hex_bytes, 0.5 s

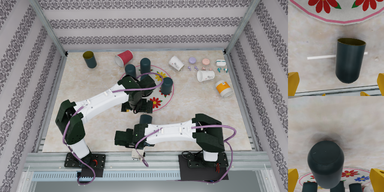R -28 870 267, -1 91 40, -99 -6 11, 87. L -40 800 376, 6 99 10, 100 -5 -8, 92. Camera 955, -1 87 50, 100 1 0

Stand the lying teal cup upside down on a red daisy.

7C28148208087EE82A10593C6F16B180C91F7E2007
